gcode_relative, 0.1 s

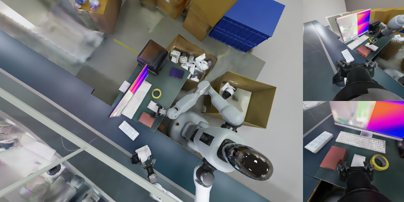R 515 7 96, 53 14 -84, 29 -96 2, 88. L 373 392 290, 62 -42 -67, -65 -75 -12, 102. Camera 526 38 1528, 4 -6 -100, -85 -52 0

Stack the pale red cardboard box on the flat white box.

T1 G91 G1 X0.6 Y3.4 Z0.3 A-0.2 B-1.0 C6.4 S72.8
T2 G91 G1 X12.5 Y-12.9 Z-14.5 A1.6 B0.6 C-3.3 S101.8
